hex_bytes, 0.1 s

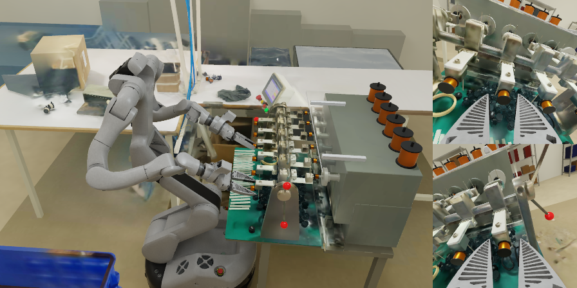R 157 1101 1273, 90 44 5, -10 31 -94, 55. L 182 1105 1603, 86 44 -24, -10 -31 -95, 55. Camera 1341, 0 56 83, 100 0 0

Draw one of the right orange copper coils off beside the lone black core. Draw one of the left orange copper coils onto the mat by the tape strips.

8008008008008008008AE80A7FE80D8008008008BC
